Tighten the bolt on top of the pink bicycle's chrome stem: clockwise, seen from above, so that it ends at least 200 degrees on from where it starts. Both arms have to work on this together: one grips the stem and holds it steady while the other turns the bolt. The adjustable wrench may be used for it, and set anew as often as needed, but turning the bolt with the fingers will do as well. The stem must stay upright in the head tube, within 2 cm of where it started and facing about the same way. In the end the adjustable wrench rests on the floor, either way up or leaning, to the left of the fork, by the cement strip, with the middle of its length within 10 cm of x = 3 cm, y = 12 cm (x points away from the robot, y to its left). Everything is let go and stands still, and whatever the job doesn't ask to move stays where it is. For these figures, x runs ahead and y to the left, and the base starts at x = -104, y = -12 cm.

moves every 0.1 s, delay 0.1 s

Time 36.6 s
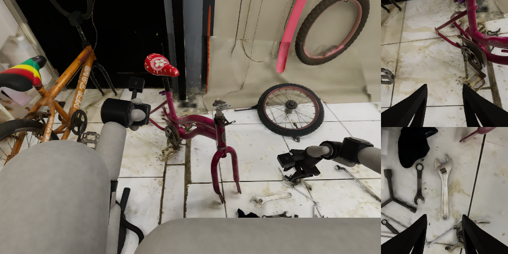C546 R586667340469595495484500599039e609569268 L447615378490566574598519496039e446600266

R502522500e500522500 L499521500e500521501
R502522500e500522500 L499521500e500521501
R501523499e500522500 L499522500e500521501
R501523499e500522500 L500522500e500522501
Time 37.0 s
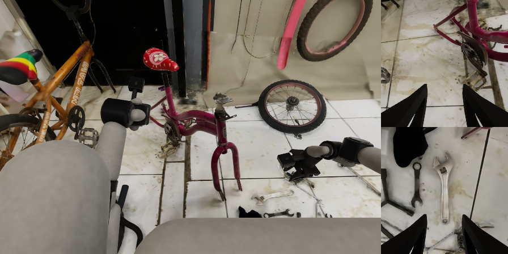C546 R586667340469595495484500599039e609569268 L447615378490566574598519496039e446600266

R501523499e500522500 L499522500e500522501
R501523499e500522500 L499522500e500522501
R501522500e500522500 L499522500e500521501
R501522500e500522500 L499521500e500521501
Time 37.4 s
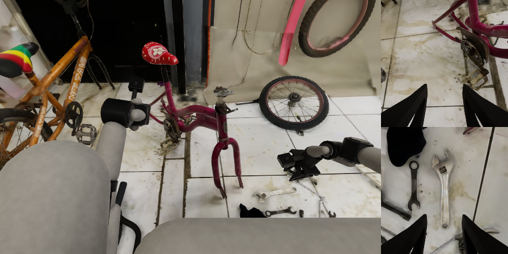C546 R586667340469595495484500599039e609569268 L447615378490566574598519496039e446600266

R500522499e500522500 L499521500e500521501
R500522499e500522500 L499522500e500522501
R501523499e500522500 L499522500e500522501
R501523499e500522500 L499522500e500522501
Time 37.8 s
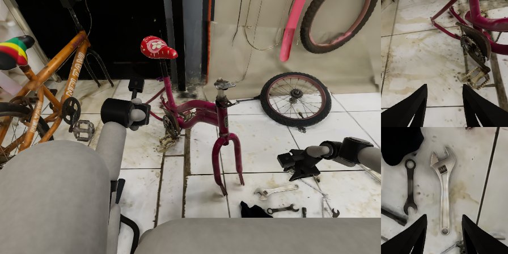C546 R586667340469595495484500599039e609569268 L447615378490566574598519496039e446600266

R502523500e500522500 L499522500e500522501
R502523500e500522500 L499521500e500521501
R501516500e500516500 L499515500e500515501
R500509499e502509500 L501509500e500511501
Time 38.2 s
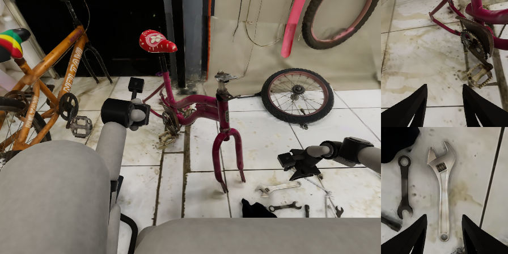C546 R587668341469595496484499599039e609569268 L447615378490567574598519496039e446600266

R499508497e501506499 L501507500e500508501
R502505499e501504500 L501505500e500505501
R502505499e501504500 L501503500e499505501
R501505498e501504499 L501503500e499505501
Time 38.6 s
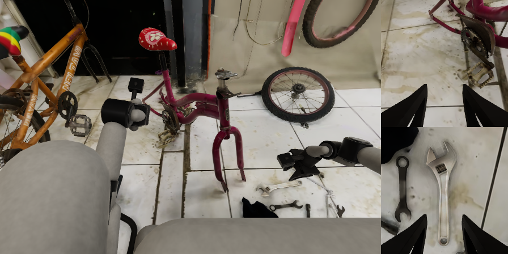C546 R586668341469595496483499599039e609570268 L447615378490567574598519496039e446600266

R502505498e502504499 L501504500e499506501
R501506497e502505500 L501505500e499507501
R500508496e502505500 L501506500e499508501
R501508497e501506500 L501506500e500508501
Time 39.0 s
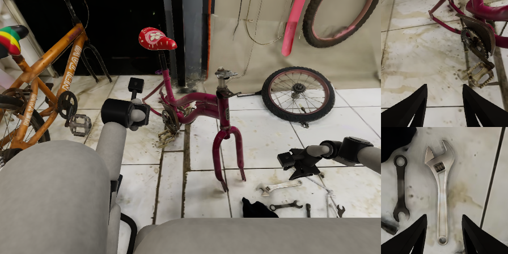C546 R586668341469595496484499599039e609569268 L447615378490567574598519496039e446600266

R503505500e501504500 L501504500e500505501
R501505499e501504500 L501503500e499505501
R503505499e501504500 L501504500e499506501
R501505499e502504500 L501504500e499506501
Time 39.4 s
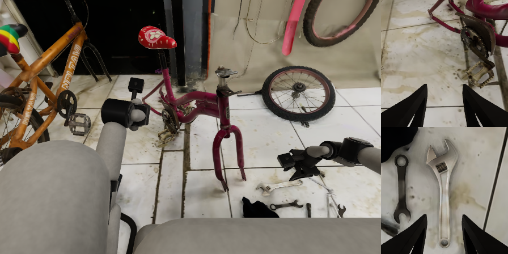C546 R587668340469595495484499599039e609569268 L447615378490567574598519496039e446600266

R501505498e502504500 L500504500e499506501
R501505498e501504499 L501503500e500505501
R502502500e501502500 Le500502501
R502502499e501500500 Le500501501
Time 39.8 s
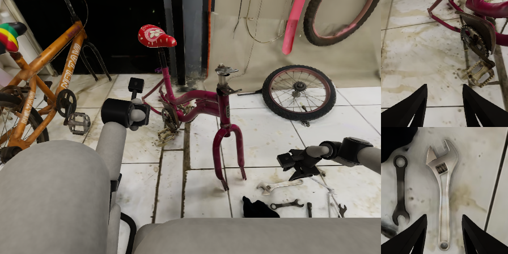C546 R586668340469595495483499599039e609569268 L447615378490567574598519496039e446600266

R503502499e501500500 Le500501501
R502501500
hold
hold
